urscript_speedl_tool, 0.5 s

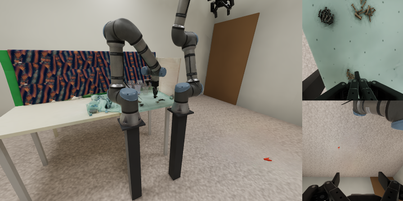R 511 -270 1033, 39 88 28, -52 -5 85, 88. L 39 387 1164, 0 100 0, -18 0 98, 0. Camera 445, 0 34 94, 100 0 0

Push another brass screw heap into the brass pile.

speedl(in_tool([0.000, 0.000, 0.000, 0.00, 0.00, 0.00]), a=5) # right
rq_move(0) # right
speedl(in_tool([-0.025, -0.006, 0.004, 0.01, 0.00, 0.28]), a=5) # left
rq_move(254) # left
